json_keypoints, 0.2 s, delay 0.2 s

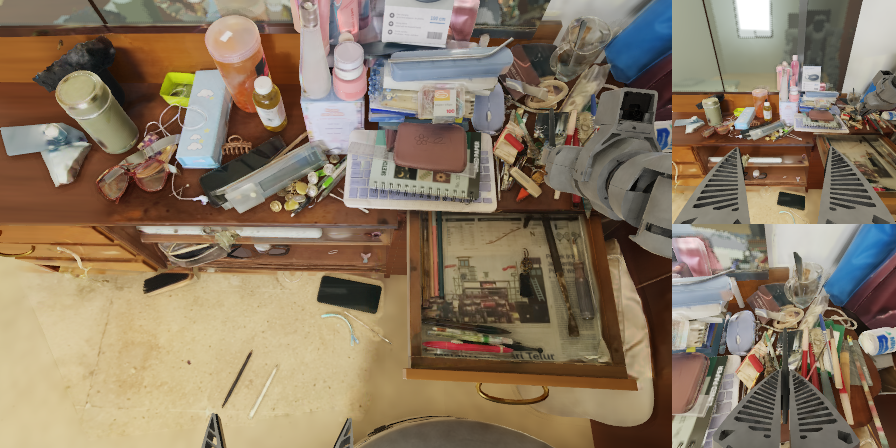R 747 -108 126, 63 -8 -77, -13 -99 -1, 8. L 338 266 269, 93 2 -37, 2 -100 1, 119. Camera 370 192 717, 38 7 -92, 5 -100 -5
{"right": {"points": [671.7, -98.6, 218.6, 749.0, -93.8, 125.8, 745.4, -121.8, 125.7]}, "left": {"points": [226.9, 263.9, 313.3, 340.2, 196.5, 269.8, 336.8, 335.8, 268.5]}}

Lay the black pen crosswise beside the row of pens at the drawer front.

{"right": {"points": [643.9, -94.9, 244.9, 727.8, -95.2, 158.5, 725.2, -115.1, 158.5]}, "left": {"points": [226.9, 263.9, 313.3, 340.2, 196.6, 269.8, 336.8, 335.7, 268.5]}}
